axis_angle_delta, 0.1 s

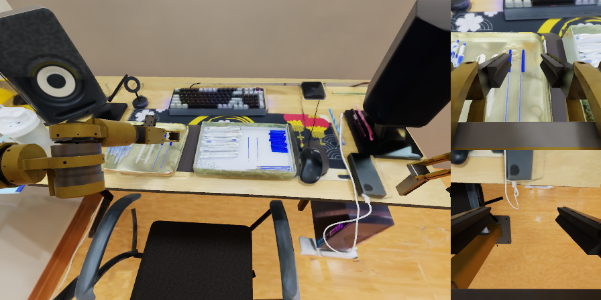R 433 -451 141, 1 3 -100, 1 -100 -3, 91. L 652 178 58, 67 -4 -74, -5 -100 1, 47. Camera 201 -53 558, 62 6 -78, 7 -100 -3

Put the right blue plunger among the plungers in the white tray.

right position: 0.0 0.0 0.0; rotation: -0.71 -0.18 -0.68 0.1
left position: 0.1 0.1 -0.5; rotation: -0.34 0.59 -0.73 0.1; gripper: 1.9
